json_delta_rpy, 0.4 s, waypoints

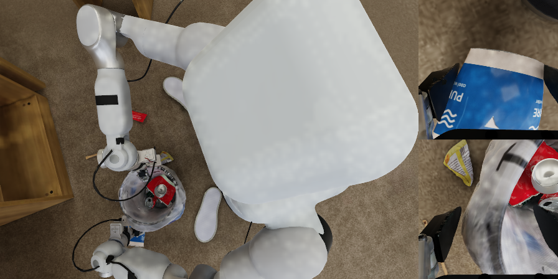R 346 -103 234, 1 10 -100, 17 98 10, 73. L 518 98 78, -7 -16 -99, -92 40 0, 84. Camera 123 37 1180, -7 -17 -98, -93 36 0

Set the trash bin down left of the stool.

{"right": {"position": {"x": -0.3, "y": -0.1, "z": -1.3}, "rotation": {"roll": -0.1, "pitch": 0.1, "yaw": -0.1}, "grip": 0.70}, "left": {"position": {"x": -0.2, "y": -0.1, "z": -0.1}, "rotation": {"roll": 0.0, "pitch": 0.1, "yaw": 0.0}, "grip": 0.68}}
